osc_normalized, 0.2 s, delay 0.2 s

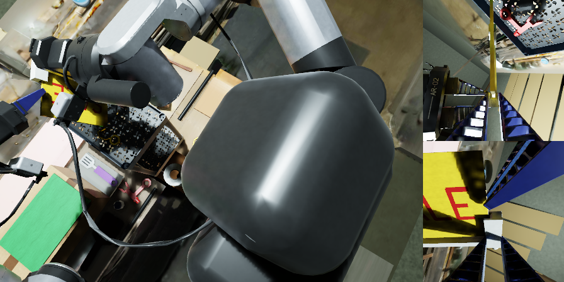R 529 -17 492, 83 26 -49, 41 29 86, 24. L 502 45 483, 11 -80 -59, 72 47 -50, 18. Camera 113 25 950, 10 -16 -98, -86 -51 0

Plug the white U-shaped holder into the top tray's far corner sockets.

[0.001, 0.000, -0.003, 0.000, 0.000, 0.000, 1.00, -0.008, 0.047, 0.036, 0.004, 0.004, -0.002, 0.61]
